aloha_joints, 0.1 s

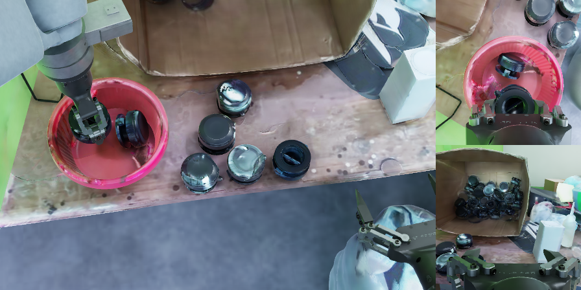R joints -98 81 34 127 9 -14 -5, 421 -219 151, 95 12 -28, 13 -99 0, 103. L joints -50 -71 119 -68 -75 35 45, 574 201 103, -2 0 -100, -94 -35 2, 61. Camera 117 51 967, 42 -4 -90, -9 -100 0
[-0.874, -1.233, 2.077, -1.189, -1.304, 0.619, 0.782, 0.59, -1.702, 1.406, 0.602, 2.218, 0.153, -0.242, -0.085, 1.00]

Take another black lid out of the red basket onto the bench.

[-0.872, -1.234, 2.074, -1.185, -1.305, 0.619, 0.782, 0.44, -1.702, 1.406, 0.602, 2.218, 0.153, -0.242, -0.085, 1.00]
